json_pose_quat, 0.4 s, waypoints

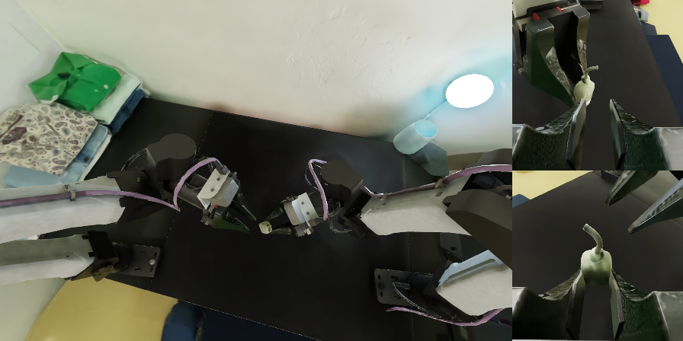R 107 -4 69, -47 87 -13, 86 49 17, 26. L 104 37 132, -34 -91 -22, -94 30 19, 26. Camera 48 1 571, 38 6 -92, 9 -100 -3
{"right": {"position": [0.107, -0.004, 0.069], "rotation": [0.535, -0.328, -0.676, -0.386], "gripper": 0.026}, "left": {"position": [0.104, 0.037, 0.132], "rotation": [0.544, 0.506, -0.596, 0.305], "gripper": 0.026}}

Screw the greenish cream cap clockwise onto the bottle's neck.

{"right": {"position": [0.103, -0.009, 0.034], "rotation": [0.548, -0.376, -0.672, -0.326], "gripper": 0.000}, "left": {"position": [0.108, 0.054, 0.157], "rotation": [0.509, 0.544, -0.550, 0.378], "gripper": 0.027}}
